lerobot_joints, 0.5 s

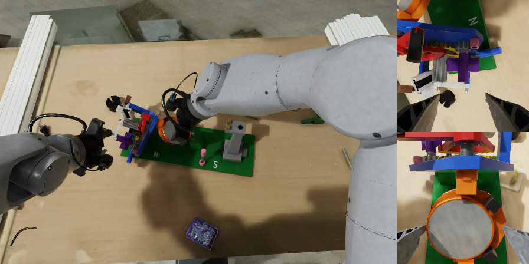R joints -146 89 117 -89 115 8 26, 444 68 122, 9 49 -87, 98 -22 -2, 82. L joints -78 -43 100 -133 -21 11 -12, 389 252 168, 55 -16 -82, -70 44 -56, 49. Camera 101 15 757, 46 -2 -89, -5 -100 0
{"right_j1.pos": -146.2, "right_j2.pos": 88.6, "right_j3.pos": 116.8, "right_j4.pos": -88.7, "right_j5.pos": 114.9, "right_j6.pos": 7.9, "right_j7.pos": 25.9, "right_grip.pos": 99, "left_j1.pos": -77.6, "left_j2.pos": -43.0, "left_j3.pos": 99.8, "left_j4.pos": -133.1, "left_j5.pos": -21.3, "left_j6.pos": 10.7, "left_j7.pos": -12.1, "left_grip.pos": 60}

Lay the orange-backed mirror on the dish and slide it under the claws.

{"right_j1.pos": -146.8, "right_j2.pos": 88.7, "right_j3.pos": 116.4, "right_j4.pos": -87.1, "right_j5.pos": 114.5, "right_j6.pos": 8.1, "right_j7.pos": 26.9, "right_grip.pos": 100, "left_j1.pos": -77.6, "left_j2.pos": -43.0, "left_j3.pos": 99.8, "left_j4.pos": -133.1, "left_j5.pos": -21.3, "left_j6.pos": 10.7, "left_j7.pos": -12.1, "left_grip.pos": 61}
